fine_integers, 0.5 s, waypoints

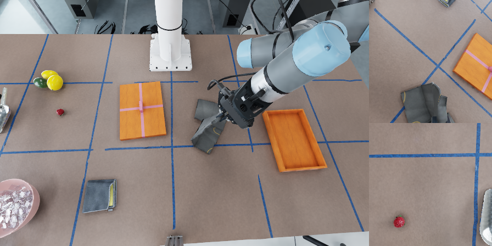R 438 -711 219, -5 12 -99, -2 -99 -12, 88. L 606 157 340, -9 -31 -95, -75 -61 27, 12. Camera 848 4 825, -42 6 -91, 5 100 4
43783,-71132,21851,-30201,261,758,8760,60613,15743,34020,25553,-11736,746,1172

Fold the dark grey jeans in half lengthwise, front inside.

43784,-71126,21853,-30199,259,758,8760,63350,19056,51607,23794,-13729,948,3
